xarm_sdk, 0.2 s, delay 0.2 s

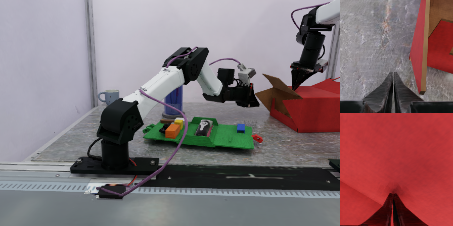R 416 -275 139, 18 9 -98, -75 -64 -20, 0. L 525 -173 52, 41 -91 -10, -91 -42 4, 0. Camera -551 157 300, 96 4 -26, 4 -100 0
right.set_servo_cartesian([416.1, -274.8, 138.6, -168.7, -2.4, -49.9])
right.set_gripper_position(0)
left.set_servo_cartesian([525.5, -173.4, 52.0, 159.2, -83.7, -44.8])
left.set_gripper_position(0)

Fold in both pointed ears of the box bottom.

right.set_servo_cartesian([420.5, -296.7, 127.6, -171.9, -6.2, -50.8])
left.set_servo_cartesian([510.2, -178.2, 87.2, 173.8, -87.2, -61.3])
